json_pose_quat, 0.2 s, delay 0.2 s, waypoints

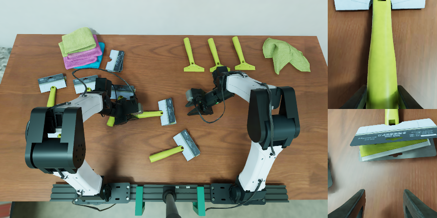R 333 -84 40, -20 73 -65, 98 13 -16, 38. L 310 148 27, 6 -62 -78, -99 -12 1, 27. Camera 64 34 794, 34 -1 -94, 0 -100 1
{"right": {"position": [0.333, -0.084, 0.040], "rotation": [0.357, -0.622, -0.662, -0.217], "gripper": 0.038}, "left": {"position": [0.310, 0.148, 0.027], "rotation": [0.225, 0.705, -0.626, 0.245], "gripper": 0.027}}

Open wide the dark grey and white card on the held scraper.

{"right": {"position": [0.344, -0.079, 0.047], "rotation": [0.369, -0.549, -0.693, -0.286]}, "left": {"position": [0.309, 0.147, 0.024], "rotation": [0.213, 0.711, -0.630, 0.228], "gripper": 0.000}}
